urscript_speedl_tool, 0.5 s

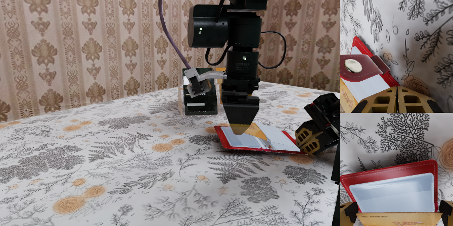R 131 178 523, -2 100 0, 17 1 99, 84. L 250 214 482, -38 76 53, 43 65 -63, 0. Camera 228, 0 30 95, 100 0 0

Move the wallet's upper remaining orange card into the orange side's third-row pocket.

speedl(in_tool([0.024, -0.002, -0.006, 0.00, -0.01, 0.00]), a=5) # right
rq_move(34) # right
speedl(in_tool([0.001, 0.000, 0.000, 0.00, 0.00, 0.00]), a=5) # left
rq_move(255) # left
